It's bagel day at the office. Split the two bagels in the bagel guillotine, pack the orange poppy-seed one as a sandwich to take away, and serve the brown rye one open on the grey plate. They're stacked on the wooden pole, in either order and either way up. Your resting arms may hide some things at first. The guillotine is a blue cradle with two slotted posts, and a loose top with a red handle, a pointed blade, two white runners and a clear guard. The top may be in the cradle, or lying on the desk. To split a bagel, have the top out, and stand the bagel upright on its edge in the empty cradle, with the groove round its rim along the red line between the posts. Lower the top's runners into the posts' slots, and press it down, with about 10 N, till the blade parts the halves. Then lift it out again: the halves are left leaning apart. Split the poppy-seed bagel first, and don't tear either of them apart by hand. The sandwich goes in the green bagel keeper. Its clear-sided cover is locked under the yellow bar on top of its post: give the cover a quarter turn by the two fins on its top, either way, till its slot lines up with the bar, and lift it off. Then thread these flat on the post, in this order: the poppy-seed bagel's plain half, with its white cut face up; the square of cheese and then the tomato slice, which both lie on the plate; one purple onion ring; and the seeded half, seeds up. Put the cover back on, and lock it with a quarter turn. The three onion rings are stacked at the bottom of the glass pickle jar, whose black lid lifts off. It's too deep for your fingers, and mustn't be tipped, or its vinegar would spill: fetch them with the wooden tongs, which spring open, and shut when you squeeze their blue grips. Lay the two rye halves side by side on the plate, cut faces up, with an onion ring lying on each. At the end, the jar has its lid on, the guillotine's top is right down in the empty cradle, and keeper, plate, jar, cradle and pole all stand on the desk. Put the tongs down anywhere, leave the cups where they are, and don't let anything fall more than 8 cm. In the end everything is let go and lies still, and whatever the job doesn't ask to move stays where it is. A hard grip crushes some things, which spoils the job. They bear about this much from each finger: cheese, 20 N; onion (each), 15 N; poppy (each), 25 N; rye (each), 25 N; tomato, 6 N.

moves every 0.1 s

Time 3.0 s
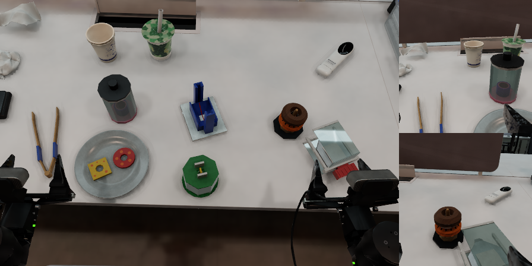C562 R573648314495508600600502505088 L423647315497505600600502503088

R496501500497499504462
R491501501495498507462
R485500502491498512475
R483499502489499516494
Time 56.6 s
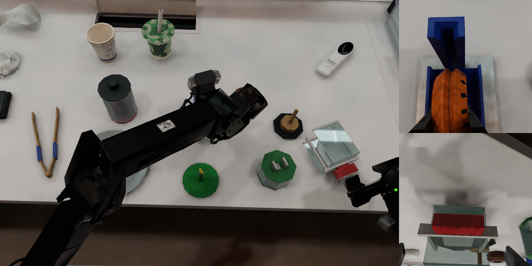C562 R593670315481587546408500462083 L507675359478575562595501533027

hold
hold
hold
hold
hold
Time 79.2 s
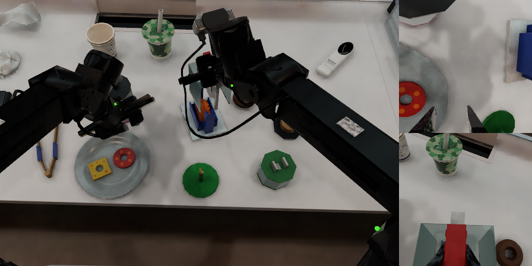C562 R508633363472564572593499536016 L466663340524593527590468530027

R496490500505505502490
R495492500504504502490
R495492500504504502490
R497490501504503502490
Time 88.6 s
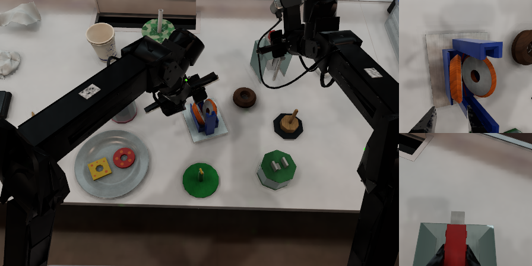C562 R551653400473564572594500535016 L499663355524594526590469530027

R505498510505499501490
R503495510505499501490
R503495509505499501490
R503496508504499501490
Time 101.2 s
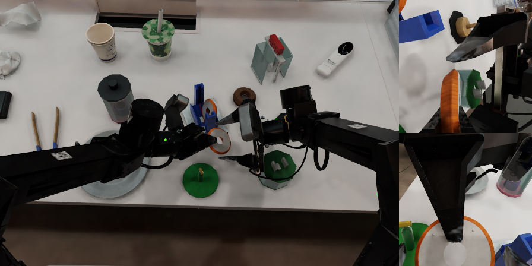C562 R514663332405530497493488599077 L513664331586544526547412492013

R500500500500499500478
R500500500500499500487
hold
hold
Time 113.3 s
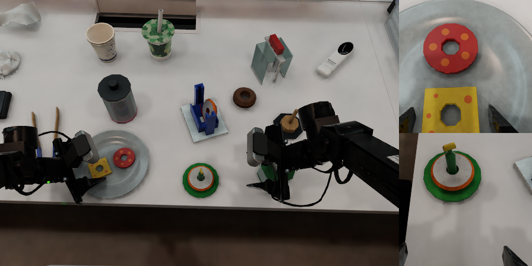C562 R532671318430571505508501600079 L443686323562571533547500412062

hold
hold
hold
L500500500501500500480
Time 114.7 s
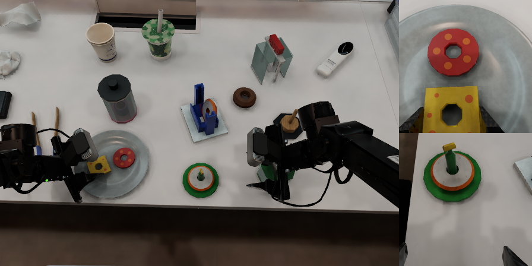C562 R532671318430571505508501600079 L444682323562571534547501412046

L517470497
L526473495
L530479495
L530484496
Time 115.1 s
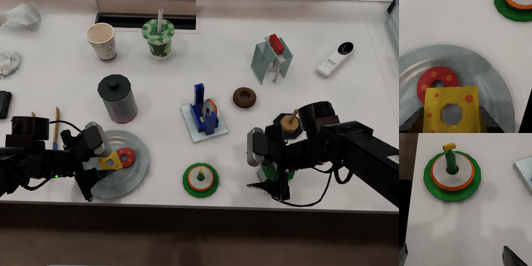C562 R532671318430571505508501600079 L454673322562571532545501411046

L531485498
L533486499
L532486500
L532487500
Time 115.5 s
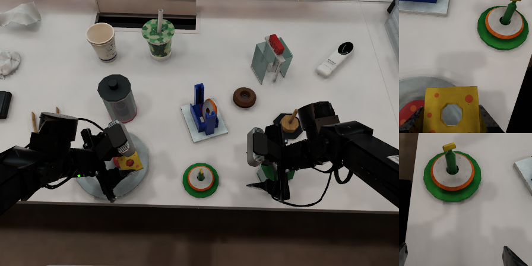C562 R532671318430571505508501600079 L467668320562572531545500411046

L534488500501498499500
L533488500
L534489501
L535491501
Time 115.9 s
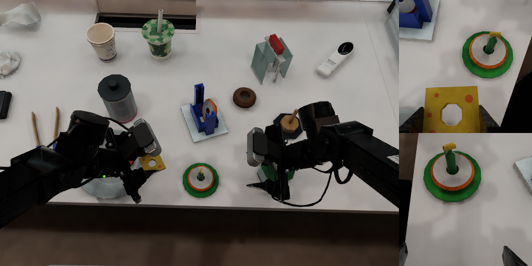C562 R532671318430571505508501600079 L480665318562572531545500411046

L534492501
L535494501
L535495501
L532496501
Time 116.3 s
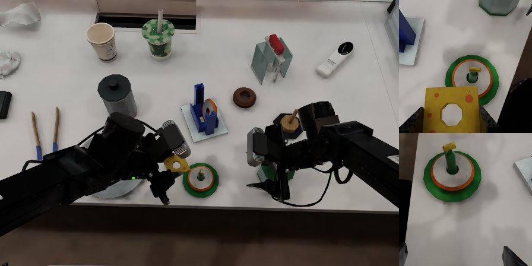C562 R532671318430571505508501600079 L493664317562572531545500411046

L522496503502498498500
L517501503
L515504504
L515504503
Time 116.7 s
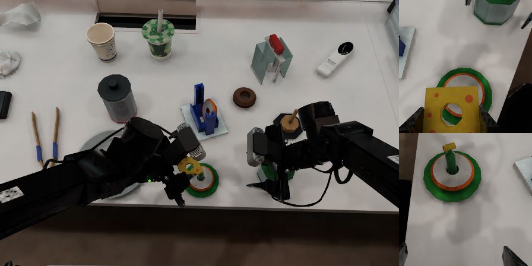C562 R532671318430571505508501600079 L499666317562572531545500411046

L513501504
L511500504
L509500504
L509501504
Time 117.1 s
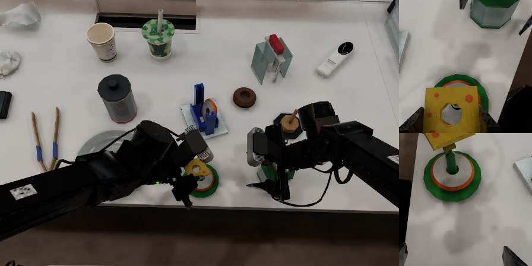C562 R532671318430571505508501600079 L503667316562572531545499411046

L509500504
L509500504
L507499504
L504498504
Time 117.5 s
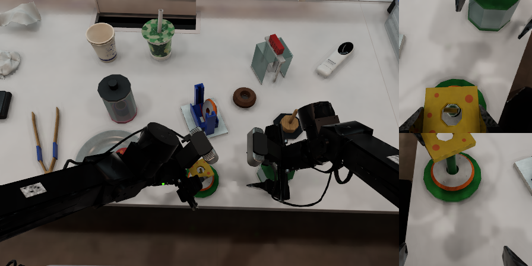C562 R532671318430571505508501600079 L505668316562572531545499411046

L502497504
L502497504
L502497504
L502497504
L501498503
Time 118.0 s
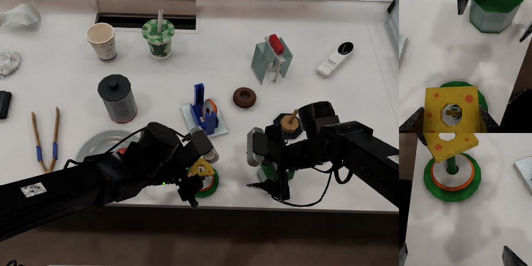C562 R532671318430571505508501600079 L505668317562571532546500411046

L501499502
hold
hold
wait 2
L500500500502501499500
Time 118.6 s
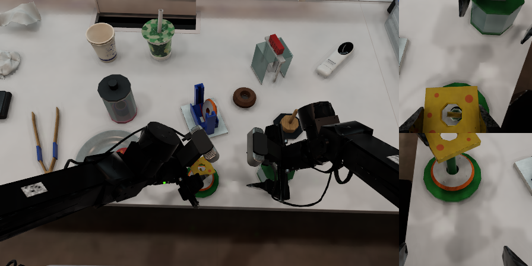C562 R532671318430571505508501600079 L506668317563571533546501411046

L500501499505501499500
L499502499504501499500
L499501499
L500505500
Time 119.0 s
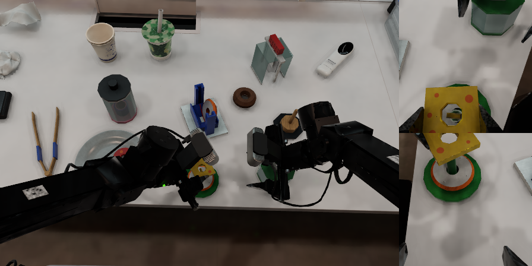C562 R532671318430571505508501600079 L506669317563569535546503411046

L499512499
L499519500
L499520500
L500517500
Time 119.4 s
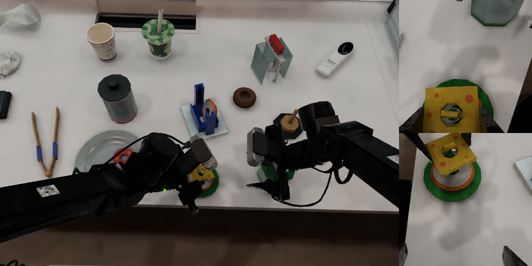C562 R532671318430571505508501600079 L506674317563569535546503411046

L500509500
L500508500
L500509500
L499511499
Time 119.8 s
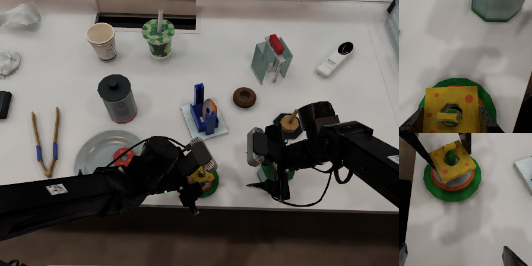C562 R532671318430571505508501600079 L506678317564569535546503411046

L499509499
L499508500
L499509499
L499508499
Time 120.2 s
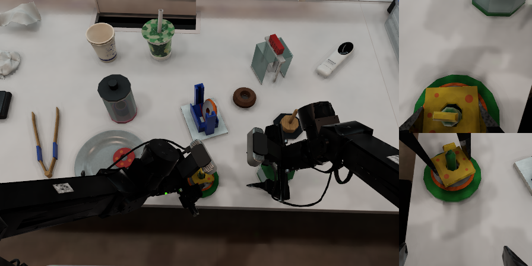C562 R532671318430571505508501600079 L506681317564569535546504411046

L499505499
L499502500
L499502499
L499502499
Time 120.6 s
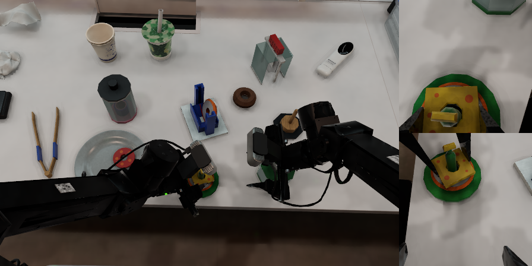C562 R532671318430571505508501600079 L506681317564568536546504411046

L499502499
hold
hold
hold
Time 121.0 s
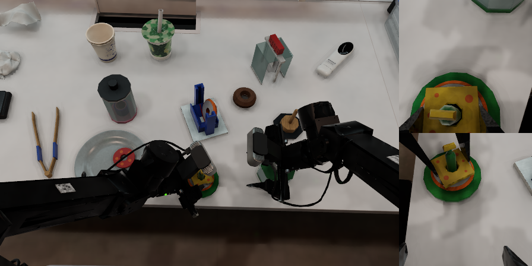C562 R532671318430571505508501600079 L506682317563569535545504411046

L500500500500500500522
L500500500500500500522
L495495497500500500513
L490489495
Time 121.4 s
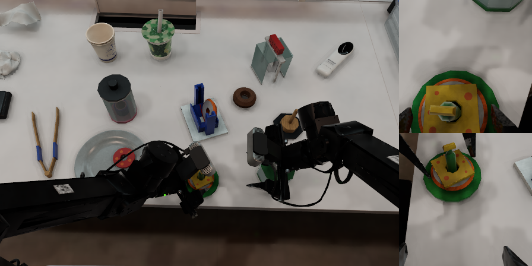C562 R532671318430571505508501600079 L504681317563569536546504411067

L480481492
L473478490
L467484494498501501500
L464491498497501502500
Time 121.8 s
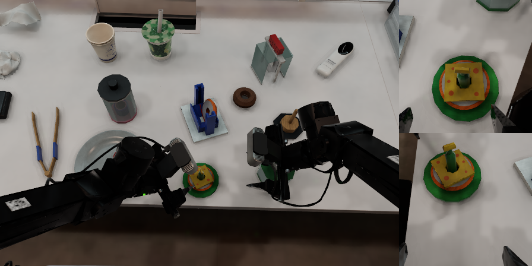C562 R532671318430571505508501600079 L496674315564568537546504411067

L465495499497501502500
L466497500
L465499503
L465500504
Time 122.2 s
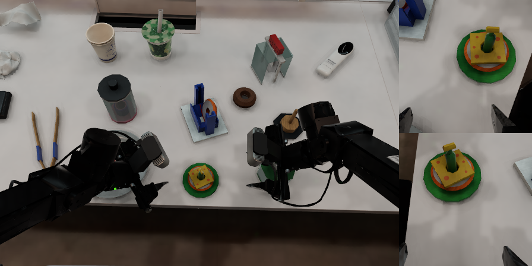C562 R532671318430571505508501600079 L480672317562569536547503412067

L466500504
L466501505498502500500
L468503505
L469504507
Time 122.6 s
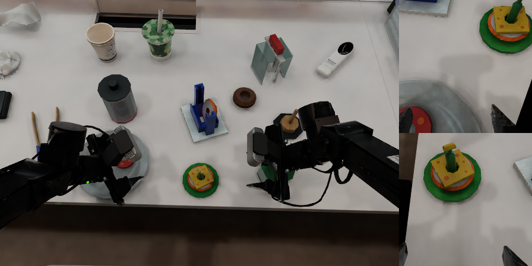C562 R532671318430571505508501600079 L466673320562570536548502412067

L471504508
L474505508499502500500
L483503504499503500500
L490505504498503499500
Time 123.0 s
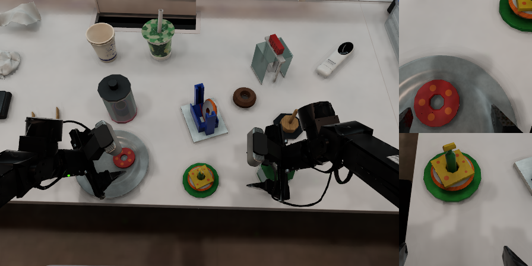C562 R532671318430571505508501600079 L457675324561571535548503412067

L494507505498502499500
L496508505
L497505505
L498503505
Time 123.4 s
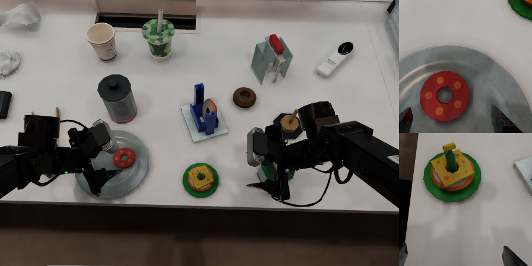C562 R532671318430571505508501600079 L454678326561572534547501412067

L499503504
L499503504
L499503504
L499502504
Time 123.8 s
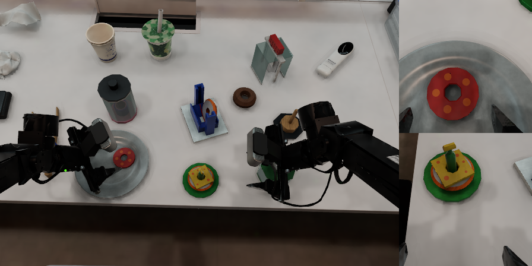C562 R532671318430571505508501600079 L453681328561572534547502412067

hold
L502498500
L502498499
L502498499
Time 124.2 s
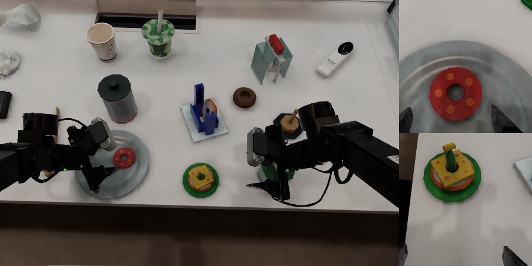C562 R532671318430571505508501600079 L452681329561571534547502412067

L502499499
hold
hold
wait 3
L504504501
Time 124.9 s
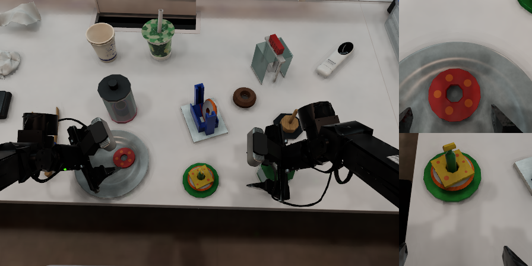C562 R532671318430571505508501600079 L453681328562571533546501411067

L507508502
L507508504
L503506503
L502505503
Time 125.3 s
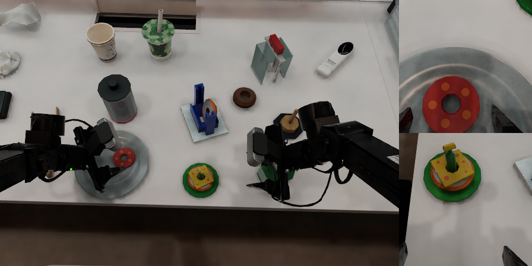C562 R532671318430571505508501600079 L456683329563570533546500411067

L502507503
L503508504
L503507504
L503507504
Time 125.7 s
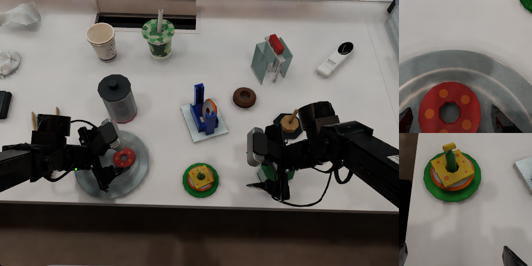C562 R532671318430571505508501600079 L457685330563570532546500411067

L501505503
L499503502
L498502501
L498502501
L498502501
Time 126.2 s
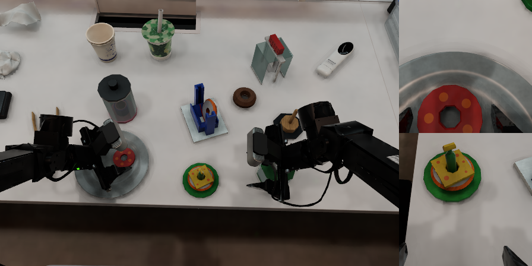C562 R532671318430571505508501600079 L458685330563570533546500411067

L498502501
L499501500
L499501500
hold
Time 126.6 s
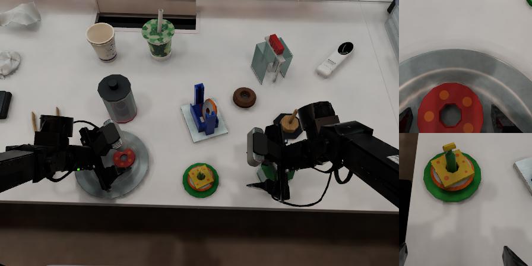C562 R532671318430571505508501600079 L458686330562571533546501411067

hold
hold
R498499506497504499460 L500500500500500499485
R496497512495507498460 L500500500500500499485
R495495520491513497460 L500500500499500499492
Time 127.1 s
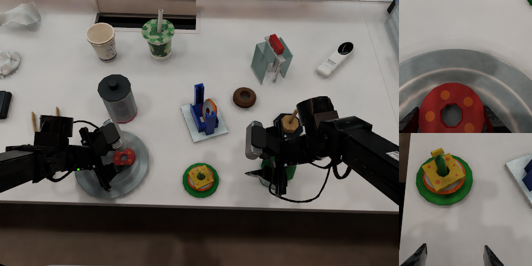C562 R531670321430572506511503599047 L458686331562571534546501411054

R494494524488517496479
R494493526486519495491
R494493526486520495500
R495493525485520495500 L501493499
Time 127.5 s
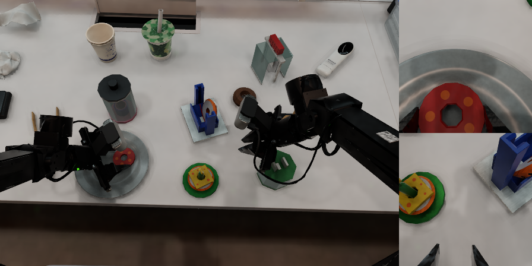C562 R528666332436577510535517592027 L457686330563571533547500411054

R495492525486520495500 L501486500
R496492525486519494500 L508475498
R495492525486519494500 L515468496
R498497514490513496500 L511478496
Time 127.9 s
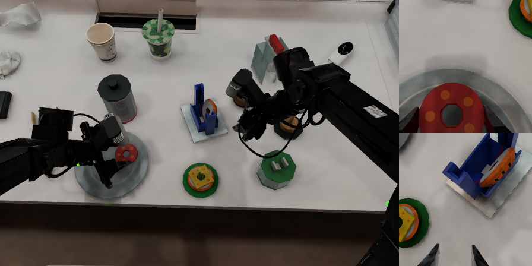C562 R525662342443582511555527579027 L461677330564570532546500411054

R499499511491512497500 L515484495
R498497514491512496500 L522484493
R497496518492512496500 L527479493501498501500
R496497516491513496500 L527481494501497501500
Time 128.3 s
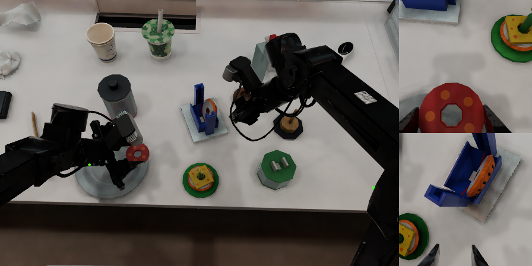C562 R524660347447584511564532570027 L469672327563570532545499411054

R497498517490514496500 L529484493500497501500
R496497516491513496500 L529485493
R496499516491513496500 L530485493
R495501517490513496500 L532486493501497500500
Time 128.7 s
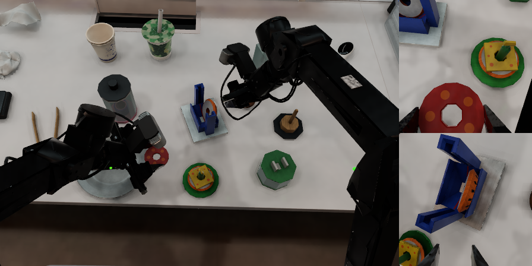C562 R522658354451587510575536555027 L480667323563571532546499411054

R495503516491513496500 L531487494501497500500
R494508512490513495500 L532490495502497500500
R493512509491513495500 L532492496502497500500
R493514507492512496500 L529494496502497500500
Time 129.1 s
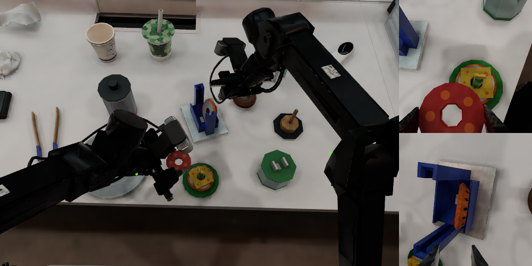C562 R518661359457590506585538537027 L494664319562572532546499411054

R497510505494509497500 L519494500502497499500
R500505503497505498500 L515499501502497499500
R501502501 L514502501502498499500
R501502501 L514503501
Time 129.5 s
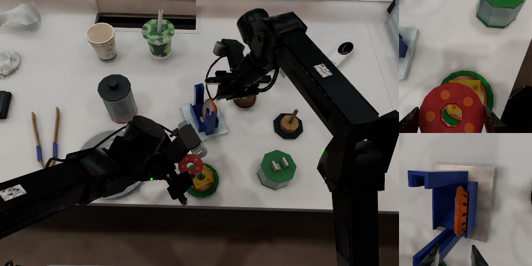C562 R517662360458591505587539531026 L500665317562572532547498412054

R502502501 L511501502
R502503501 L509500503503498499500
R501502501 L508500503503498499500
L508500503
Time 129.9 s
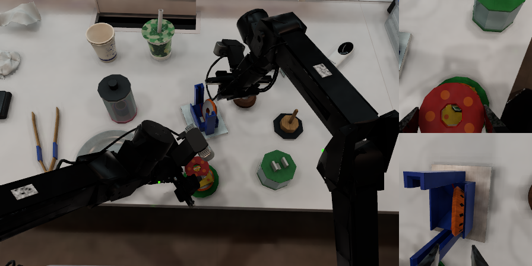C562 R518662360459591505588537530026 L503667317562572532548499412054

L508501502
L507501502
L505499503
L503497504
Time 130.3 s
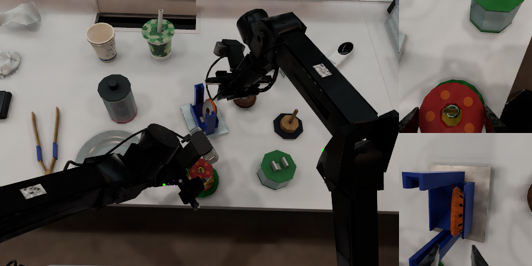C562 R518663360460591505588537530026 L505668316562572532548499412054

L502496504
L501496504
L501496504
L501497504
L501497503
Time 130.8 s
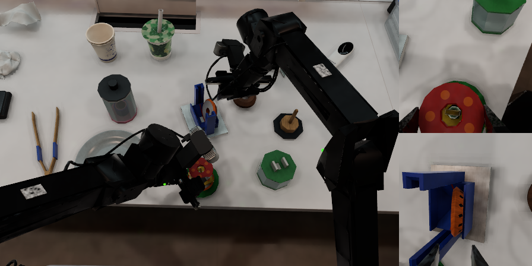C562 R518663360460591505588537530026 L505668317561571533548500412054

L501497502
hold
hold
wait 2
L500501500499500502500
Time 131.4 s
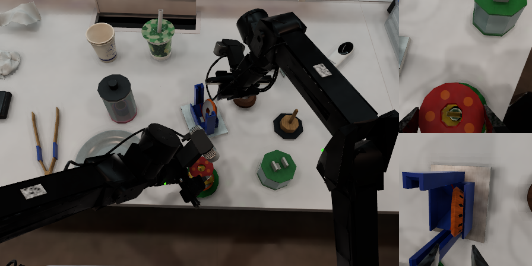C562 R518663360460591505588537530026 L506668317562571534549500413054

L500503500498500504500
L499510499498500504500
L498517498499500503500
L498520498
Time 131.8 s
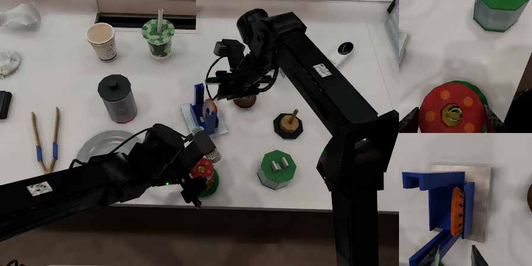C562 R518663360460591505588537530026 L506670317559573534549501413054

L499519499
L500516500
L500510501
L500508500
